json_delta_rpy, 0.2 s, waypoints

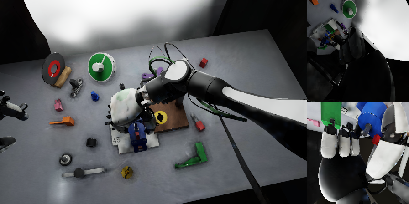R 412 40 53, -66 5 -75, -19 -98 10, 51, tips 43 112 70, 45 36 76, 27 74 4, 40 74 -9, 51 73 -27. L 418 315 192, -20 -64 -74, 79 -56 26, 43, tips 34 -107 71, 35 -38 73, 12 -75 5, 24 -77 -10, 38 -77 -26. Camera 224 18 640, 42 -7 -90, -16 -99 0

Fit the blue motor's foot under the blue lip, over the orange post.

{"right": {"position": {"x": 4.0, "y": 0.7, "z": -4.7}, "rotation": {"roll": 0.1, "pitch": 0.0, "yaw": 0.0}, "grip": 0.03, "thumb": {"thumb_x": -0.1, "thumb_y": 0.8, "thumb_z": 0.0}, "index": {"index_x": 0.0, "index_y": -0.6, "index_z": 0.1}}, "left": {"position": {"x": -2.0, "y": -2.1, "z": -1.4}, "rotation": {"roll": -0.1, "pitch": 0.2, "yaw": -0.3}, "grip": 0.42, "thumb": {"thumb_x": -0.1, "thumb_y": -0.6, "thumb_z": 0.1}, "index": {"index_x": 0.0, "index_y": 0.6, "index_z": 0.2}}}
